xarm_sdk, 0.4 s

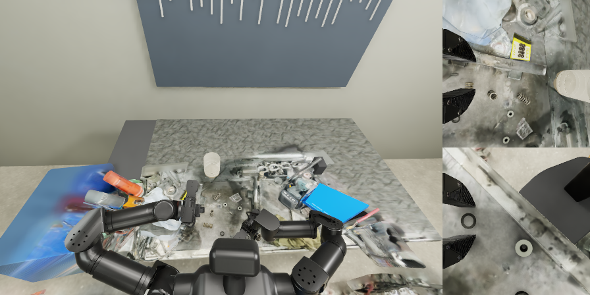R 300 -125 14, -1 0 -100, 68 73 -1, 41. L 363 159 230, 45 -6 -89, -9 -100 2, 40. Camera -96 62 1199, 67 -3 -74, -1 -100 3
right.set_servo_cartesian([299.8, -124.6, 13.7, -179.6, -0.1, 136.9])
right.set_gripper_position(333)
left.set_servo_cartesian([362.8, 158.6, 230.0, 178.5, -27.1, -4.4])
left.set_gripper_position(325)

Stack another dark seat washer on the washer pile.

right.set_servo_cartesian([299.2, -124.5, 11.4, -179.6, -0.1, 137.1])
right.set_gripper_position(126)
left.set_servo_cartesian([362.7, 158.6, 229.8, 178.5, -27.2, -4.5])
left.set_gripper_position(329)
